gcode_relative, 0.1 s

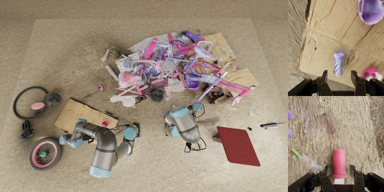R 193 -485 20, -9 -26 -96, -98 -17 14, 53. L -23 604 79, 0 -50 -87, 100 0 0, 60. Camera 94 113 1248, 25 -3 -97, -3 -100 2

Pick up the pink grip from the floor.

T1 G91 G1 X-0.1 Y0.4 Z0.0 A0.0 B0.0 C0.0 S13.6
T2 G91 G1 X0.0 Y0.0 Z0.0 A0.0 B0.0 C0.0 S60.1
